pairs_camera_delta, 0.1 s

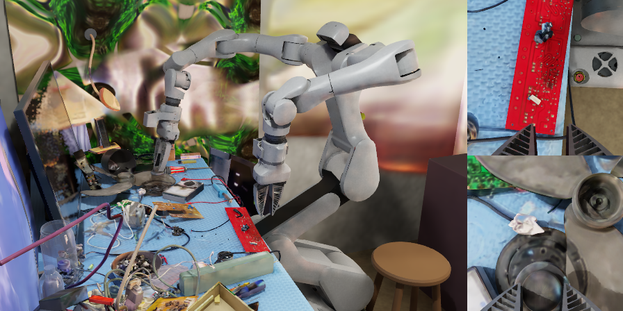R -282 39 1997, -22 95 20, -52 -29 80, 34. L 96 163 1555, -6 87 49, 93 -13 35, 27. Camera 817, 0 -94 -34

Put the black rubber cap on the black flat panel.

R: position x=-10 y=-11 z=+37 rotation rx=+0.0 ry=+2.0 rz=+0.7 grip=-34 | L: rotation rx=-0.1 ry=+0.1 rz=+0.0 grip=+1
